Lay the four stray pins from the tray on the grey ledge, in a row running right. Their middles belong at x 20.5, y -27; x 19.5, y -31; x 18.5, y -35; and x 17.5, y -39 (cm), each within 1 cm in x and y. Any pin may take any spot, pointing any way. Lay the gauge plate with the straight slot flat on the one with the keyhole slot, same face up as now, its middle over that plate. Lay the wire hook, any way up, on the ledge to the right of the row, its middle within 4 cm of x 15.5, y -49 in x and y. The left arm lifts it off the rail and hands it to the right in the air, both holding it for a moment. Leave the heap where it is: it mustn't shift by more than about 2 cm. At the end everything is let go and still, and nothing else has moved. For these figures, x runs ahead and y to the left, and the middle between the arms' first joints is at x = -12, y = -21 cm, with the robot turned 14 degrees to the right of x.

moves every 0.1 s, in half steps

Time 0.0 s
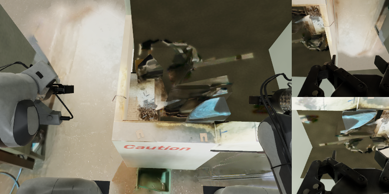C565 R603678331503589546400502502088e584634183 L418673341504586551400501506088e423634189

R481512500498498501460 L509516508499510502460
R464526498496496499460 L515530516495520506460
R424552496489492499464 L531562534491542511460
R390574496487490500474 L545586553488560516460
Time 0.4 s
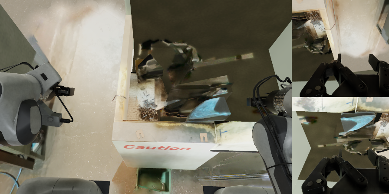C565 R598682331502590544400503500058e585634183 L420678342506587548402498517062e421632192

R365590495483490499485 L556608567486576521464
R356596496483488499495 L560620574484584524473
R353600499483488499500 L561624577481588527482
R354600501482488501500 L557622579481590527492
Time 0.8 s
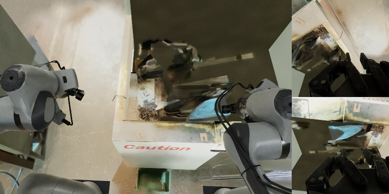C565 R578695328501593536400504493047e588630186 L430696349515592537418491556030e411621208

R354602501482488501500 L554618582480592529500
R353604503479488500500 L550614587482594531500
R351606504479488500500 L546614590483594532500
R348606503479488500500 L547618592483594532500
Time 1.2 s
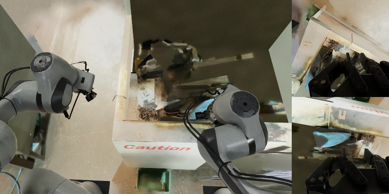C565 R558710327500596527401505485047e590621198 L439713357516596521455489588029e409611233

R346604503477488501500 L547620592483592532500
R342602504475488501500 L550622594482588531500
R339602505475488501500 L553628592483580528500
R335604507476488503500 L553634592485574527500
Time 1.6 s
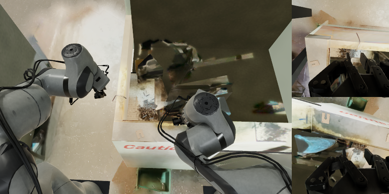C565 R538724326501598519403505478047e585611217 L447730366510599506498494600029e422607260

R334608505474488504500 L552638587488562522500
R334610503474490504500 L550640581491550519500
R339612505475490501500 L542626569494534514500
R342616509479492500500 L539612559497524509500
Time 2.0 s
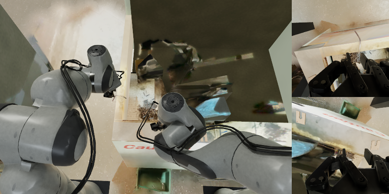C565 R517739324501600509404503471047e577607243 L455750374502600500522500598029e441613280

R349620513482494501500 L531584547500514506500
R355624513482496503500 L524560539501510502500
R374616513485498505500 L513534529
R391606512489500505500 L507514523
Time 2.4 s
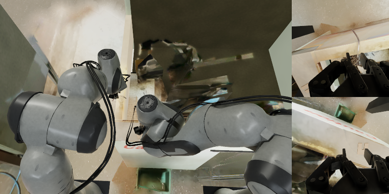C565 R499755324501600502406502467047e570612270 L458759377499600499526501596029e449618288

R416584511493502504500 L504504520
R436564511 L505500517
R458538513 L507500515
R472518513 L508500512
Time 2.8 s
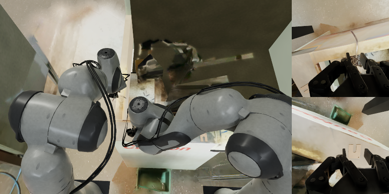C565 R491764324500600498406499467047e565619283 L458759379500600500527500596029e449618289

R483506513 L507502510
R489500512 L504504507
R492500509 L501504504
R492502509
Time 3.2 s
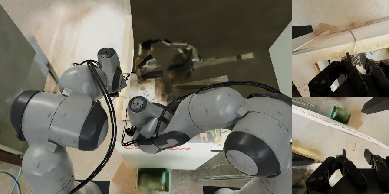C565 R490764325500600499405499467047e565620283 L458759380500600500527500596029e449619289

R494502506
R495502504
R496502501
hold
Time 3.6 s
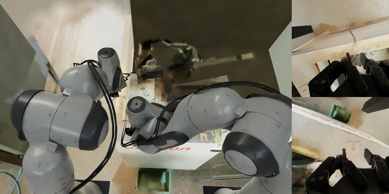C565 R489764326500600500405500468047e564620284 L458760380500600500528500596029e449619290

hold
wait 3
R497516505 L501508502
R494532508 L501518504
R494540508 L500530508
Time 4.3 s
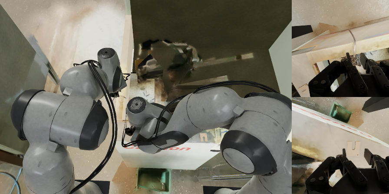C565 R489766327500600500405500468047e563621285 L458760380501600500527500596029e449619290

R493540504 L501542510501502502500
R494532502 L501546510
R494524502 L501546510
R496516501 L500540508
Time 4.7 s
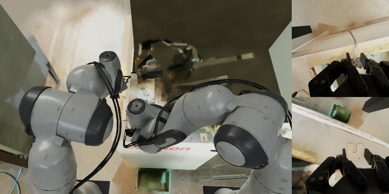C565 R489772327500600499405500468047e561624288 L458766380500600500528500596029e451622293

R497512503 L500532508
R499508502 L500524506
R498508501 L500518506
R498506501 L502510506
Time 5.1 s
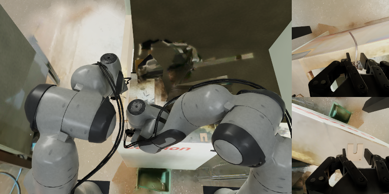C565 R489773327500600499405500468047e561625289 L458770381500600500528500596029e453624296

R498506501 L501506504
R498504501 L501502504
R498504501 L501502504
R498504501 L501502504
R500504500 L501502504
